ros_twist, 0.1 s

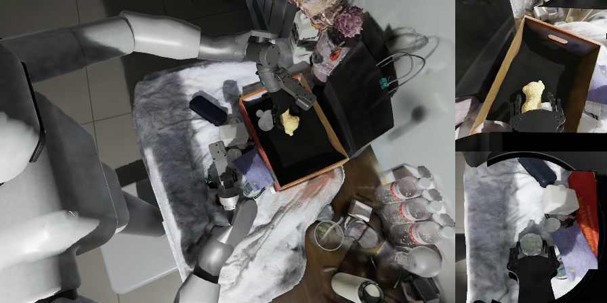R 326 -17 37, 5 52 -85, 100 -9 0, 61. L 598 61 84, 23 -49 -84, -91 -42 0, 71. Camera 267 -220 969, 11 27 -96, 92 -39 0

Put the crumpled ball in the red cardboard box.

right_twist: {linear: {x: 0.000, y: 0.000, z: 0.000}, angular: {x: 0.00, y: 0.00, z: 0.00}}
right_gripper: {position: 0.018}
left_twist: {linear: {x: 0.000, y: 0.000, z: 0.000}, angular: {x: 0.00, y: 0.00, z: 0.00}}
left_gripper: {position: 0.072}
